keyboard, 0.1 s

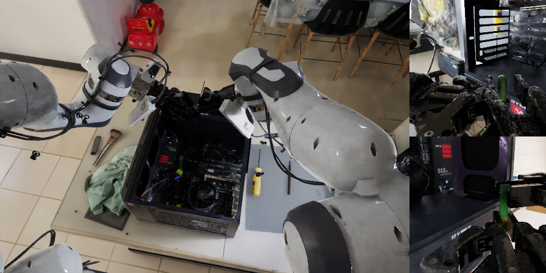R -22 704 534, -77 62 15, -60 -79 12, 12. L -38 702 502, 77 62 -15, -60 79 12, 31. Camera 966, 0 85 52, 100 0 0

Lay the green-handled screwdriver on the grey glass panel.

R> x12
